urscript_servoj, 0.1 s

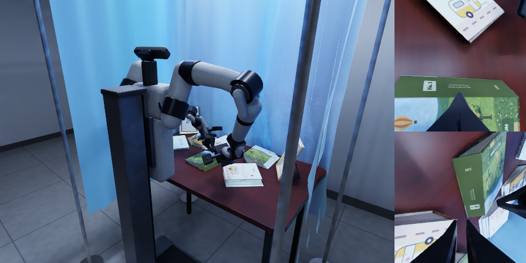R joints -64 84 -110 -119 -60 -5 11, 238 -171 93, 39 62 -69, 26 64 72, 10. L joints -49 37 -72 -101 34 26 -45, 339 -59 77, -27 -67 -69, -96 10 27, 0. Camera -636 -760 626, 72 60 -34, 64 -77 0
servoj([-1.1105, 1.4597, -1.9267, -2.0760, -1.0540, -0.0896, 0.1977]) # right
rq_move(228) # right
servoj([-0.8527, 0.6393, -1.2640, -1.7656, 0.5901, 0.4538, -0.7852]) # left
rq_move(255) # left

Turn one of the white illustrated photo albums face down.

servoj([-1.0331, 1.5442, -1.7937, -2.0281, -1.0101, -0.2419, 0.2178]) # right
rq_move(226) # right
servoj([-0.8163, 0.5516, -1.2324, -1.7255, 0.6228, 0.4843, -0.7420]) # left
